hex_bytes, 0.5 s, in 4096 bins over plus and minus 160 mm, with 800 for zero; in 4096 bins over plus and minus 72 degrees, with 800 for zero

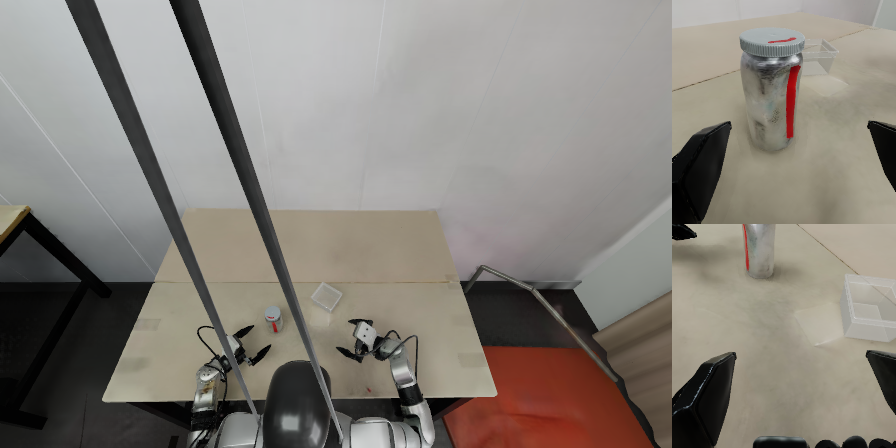R 63 929 362, -81 41 43, 43 -8 90, 85. L -209 953 360, 69 14 71, 73 -5 -69, 86. Camera 1030, 3 75 66, 100 -3 0

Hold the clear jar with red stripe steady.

8008008008008008000127D0764805846827808000
